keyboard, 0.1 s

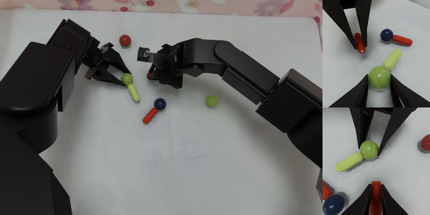R 31 745 274, -55 84 3, 8 1 100, 16. L -47 763 269, 79 50 -36, -41 -1 -91, 33. Camera 790, 7 97 24, 100 -7 0

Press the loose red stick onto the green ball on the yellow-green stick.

R> a3 f2 s1 q3 x15 L> a1 j1 x10
